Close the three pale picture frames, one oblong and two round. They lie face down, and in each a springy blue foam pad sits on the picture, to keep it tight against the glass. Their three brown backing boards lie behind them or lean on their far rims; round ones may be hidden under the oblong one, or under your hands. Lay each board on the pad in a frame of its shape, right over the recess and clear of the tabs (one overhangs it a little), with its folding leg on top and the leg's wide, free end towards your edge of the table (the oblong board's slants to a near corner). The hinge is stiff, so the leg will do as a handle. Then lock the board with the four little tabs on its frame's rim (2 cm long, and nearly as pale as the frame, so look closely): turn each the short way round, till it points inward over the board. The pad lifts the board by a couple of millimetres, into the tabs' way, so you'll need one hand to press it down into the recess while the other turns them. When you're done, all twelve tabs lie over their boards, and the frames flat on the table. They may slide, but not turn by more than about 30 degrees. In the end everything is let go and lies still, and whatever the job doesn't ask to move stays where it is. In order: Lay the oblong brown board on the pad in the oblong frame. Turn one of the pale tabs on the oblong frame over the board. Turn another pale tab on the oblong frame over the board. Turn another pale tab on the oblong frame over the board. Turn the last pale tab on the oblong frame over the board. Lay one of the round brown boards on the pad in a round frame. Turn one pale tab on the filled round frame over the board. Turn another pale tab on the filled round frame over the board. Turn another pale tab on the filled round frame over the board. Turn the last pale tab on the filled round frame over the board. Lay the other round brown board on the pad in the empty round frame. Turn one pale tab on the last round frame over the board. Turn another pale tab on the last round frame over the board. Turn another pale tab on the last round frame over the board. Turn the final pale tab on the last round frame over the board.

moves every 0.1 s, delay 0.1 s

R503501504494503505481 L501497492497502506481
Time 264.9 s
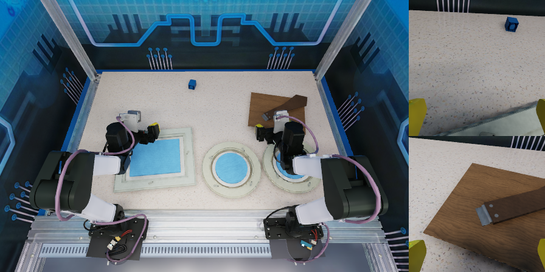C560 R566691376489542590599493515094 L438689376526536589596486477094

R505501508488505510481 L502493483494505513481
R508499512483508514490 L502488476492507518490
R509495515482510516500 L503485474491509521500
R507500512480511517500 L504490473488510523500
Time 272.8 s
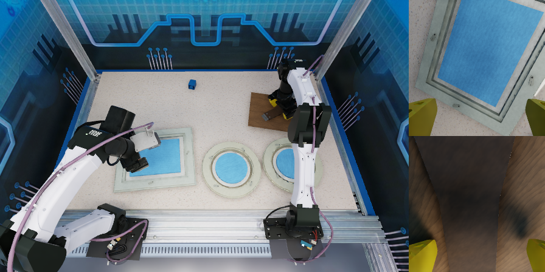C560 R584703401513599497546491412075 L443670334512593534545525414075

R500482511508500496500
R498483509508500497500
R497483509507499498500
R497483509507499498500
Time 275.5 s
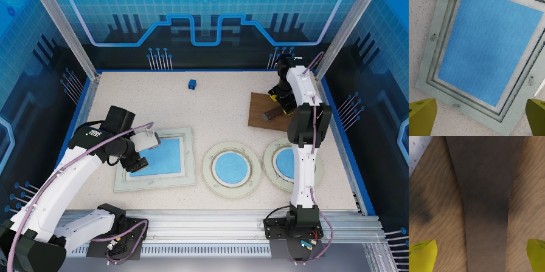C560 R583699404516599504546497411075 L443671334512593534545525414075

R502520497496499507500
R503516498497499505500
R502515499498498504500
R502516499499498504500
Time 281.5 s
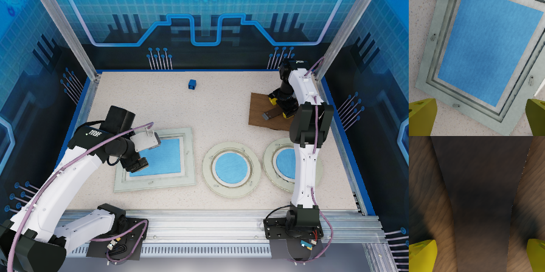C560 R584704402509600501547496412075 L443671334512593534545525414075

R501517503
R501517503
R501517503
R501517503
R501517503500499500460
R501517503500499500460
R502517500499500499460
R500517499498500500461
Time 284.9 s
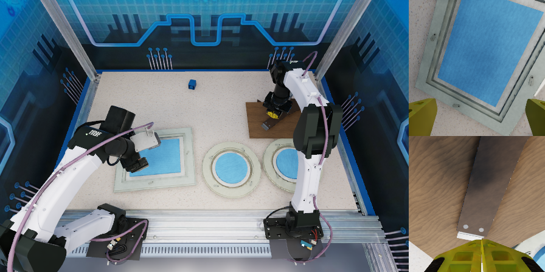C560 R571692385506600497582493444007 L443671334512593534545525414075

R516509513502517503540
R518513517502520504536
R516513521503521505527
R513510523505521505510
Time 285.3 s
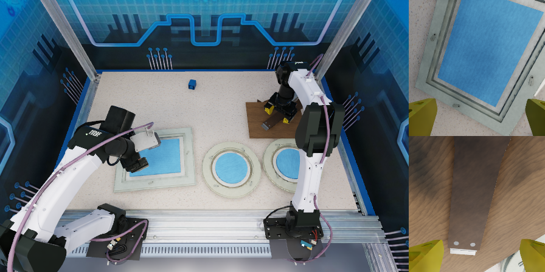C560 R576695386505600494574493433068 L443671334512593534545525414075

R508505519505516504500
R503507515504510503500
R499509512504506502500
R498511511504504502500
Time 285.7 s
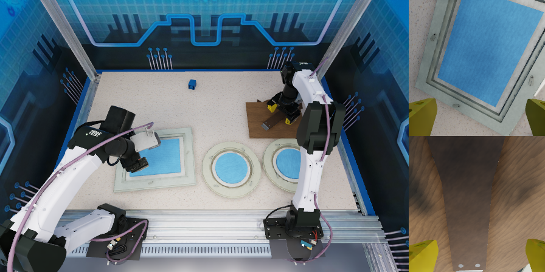C560 R580698389502600495564495424073 L443671334512593534545525414075

R498512509503503502500
R498514506501502502500
R498511505
R498512504
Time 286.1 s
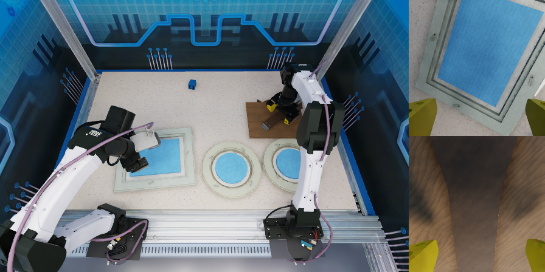C560 R579700391502600498564497423073 L443671334512593534545525414075

R499513503
R499514503
R499515503
R499513503
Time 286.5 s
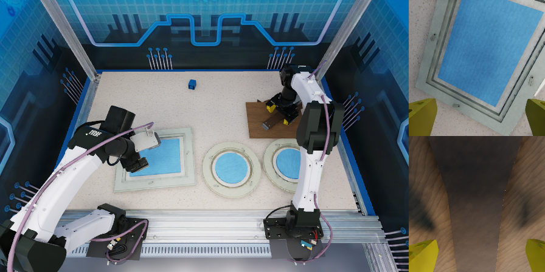C560 R579702391502600498564497423073 L443671334512593534545525414075

R499510503
R498508504
R499507503
R499506502
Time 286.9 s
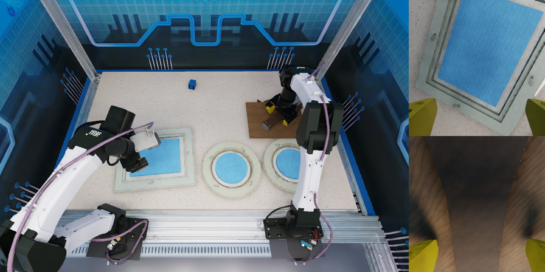C560 R579703391501600498563498423073 L443671334512593534545525414075

R499504501
hold
hold
hold
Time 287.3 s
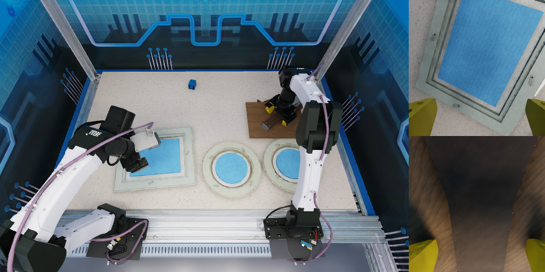C560 R579704391500600498562498422073 L443671334512593534545525414075

R501501500500500500460
R501502500500500500460
R501502498500500499460
R501502498499500499461
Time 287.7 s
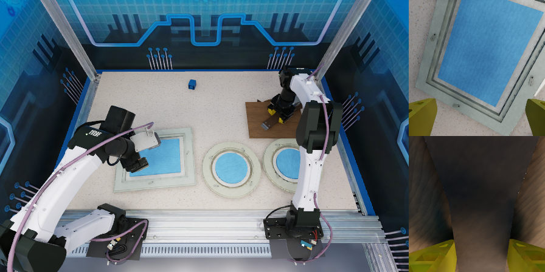C560 R579704392499600499562499422040 L443671334512593534545525414075

R501502498499500499461
R501502498499500499462
R501502498
R501502498
R501486498
R501471498
R499461496500498499490
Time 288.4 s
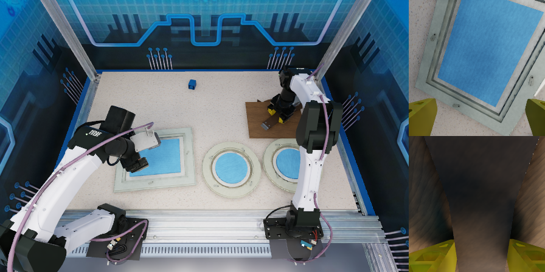C560 R579704392499600498562499422040 L443671334512593534545525414075

R497453493500496499490
R490458482498489499490
R483460475498482499490
R477461470500476499490
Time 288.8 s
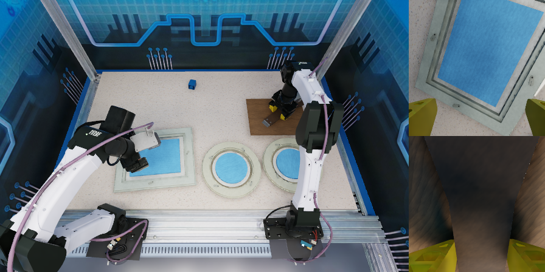C560 R578698392499600497564498423040 L443671334512593534545525414075

R471458467502471499490
R469456467503469500490
R470459471504469500490
R472465472504469500490
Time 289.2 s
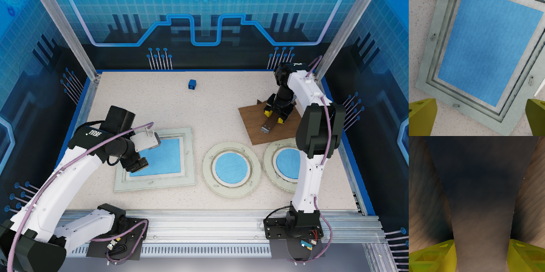C560 R570693382500600495582497443040 L443671334512593534545525414075

R473470471504469500490
R473473473504468500490
R473474476506468500490
R473477479507468501490
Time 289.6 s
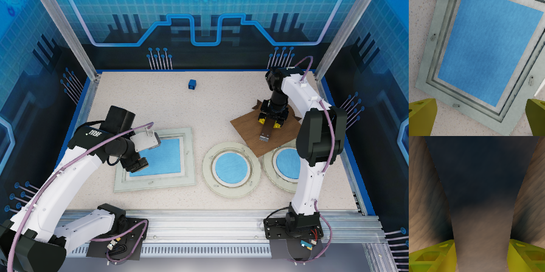C560 R563691373500600492593497464040 L443671334512593534545525414075

R473479479507468501490
R474481480508469501490
R474482481508469502490
R474483481508469502490
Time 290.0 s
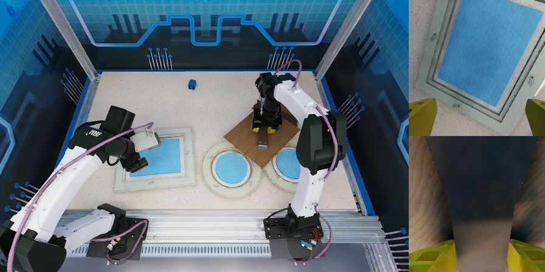C560 R556691365501600491600498491040 L443671334512593534545525414075

R474483482508469502490
R474484481508469502490
R474485481507469502490
R474485481507469502490
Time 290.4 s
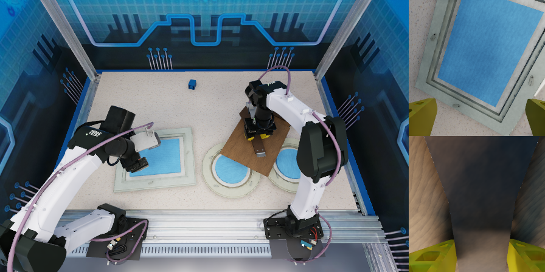C560 R547692356502600492598500521040 L443671334512593534545525414075

R474485481507469502490
R474486480507469502490
R474486480507469503490
R475486480507469503490
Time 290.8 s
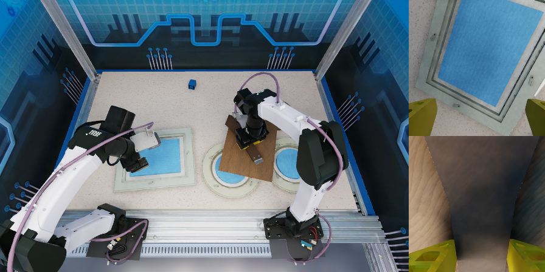C560 R541693350503600492590501544040 L443671334512593534545525414075

R475486480507469503490
R475487481507469503490
R475487481506470503490
R477491483506474503490
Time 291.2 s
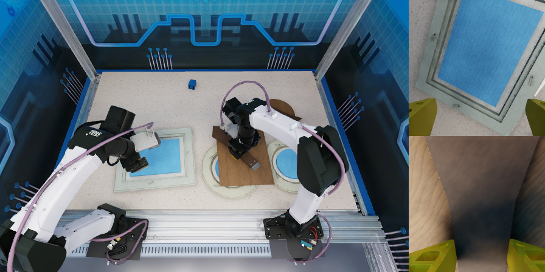C560 R532695342504600493572502570040 L443671334512593534545525414075

R480494486506478503490
R486492492506484504490
R489493497507489504490
R491494500507493504490
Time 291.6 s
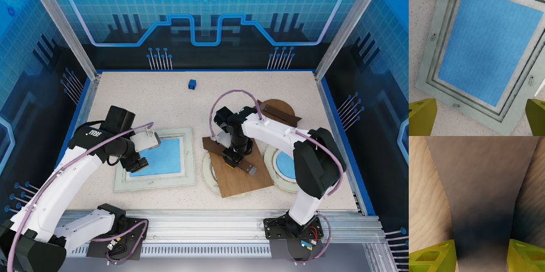C560 R529698337505600493561503579040 L443671334512593534545525414075

R492495499507494503490
R491494500506494503490
R492491501506495503490
R493492502506496503490
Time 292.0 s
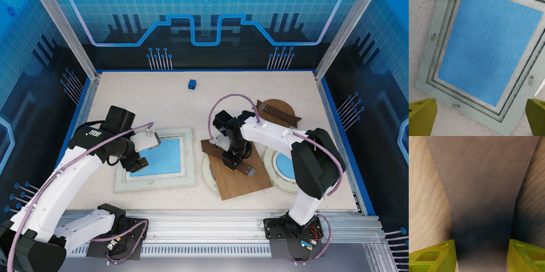C560 R528700336504600494559503581040 L443671334512593534545525414075

R494494501506496503490
R494496501505496502490
R494494501505496502490
R493491502505496503490
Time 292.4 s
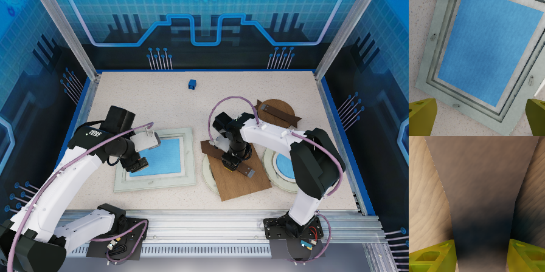C560 R527702336503600495559502581040 L443671334512593534545525414075

R494491501505496502490
R495490501504496502490
R495489501504496502490
R495489501504496501490
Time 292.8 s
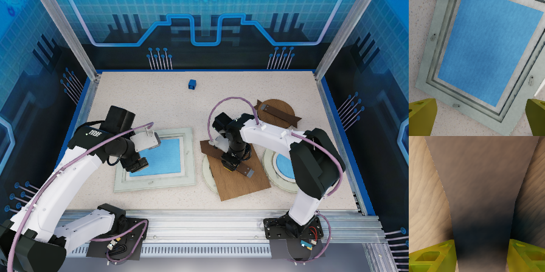C560 R527703336503600495559502581040 L443671334512593534545525414075

R496489501504497501490
R497489502504497502490
R499491503503498502490
R500494503
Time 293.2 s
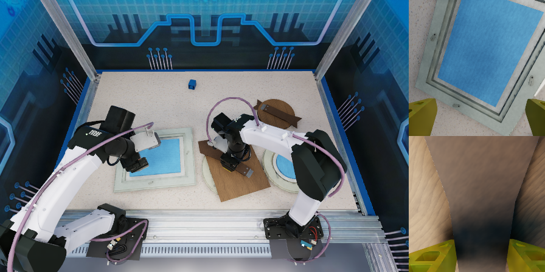C560 R526700336501600498556501583040 L443671334512593534545525414075

R500499502
hold
hold
R500503501
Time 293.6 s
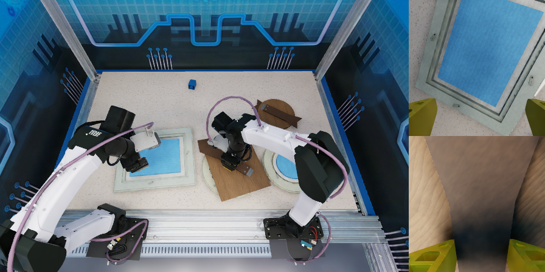C560 R526700336501600499555500583040 L443671334512593534545525414075

R500505501
R500507501
R500509501
R500511501
R501512500
R502513499
R503514498
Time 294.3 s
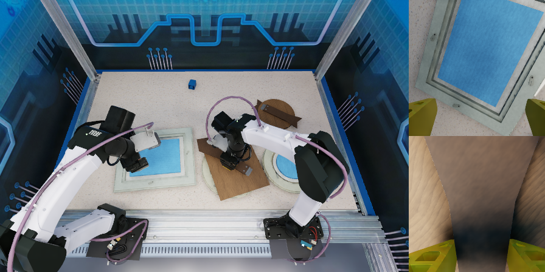C560 R525700337500600500555500583040 L443671334512593534545525414075

R503514497
R503514497498501498490
R503513497498501498490
R503512498498501498490
